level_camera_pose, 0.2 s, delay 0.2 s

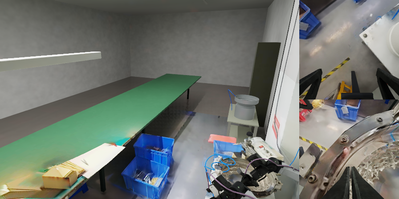R 596 902 990, -68 74 1, 2 0 100, 3. L 376 926 855, -22 87 43, 90 1 44, 90. Camera 990, 0 30 95, 100 0 0
R649726498432574501502500600003 L594731464478587543590501544090

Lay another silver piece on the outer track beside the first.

R651729495433575499500500600000
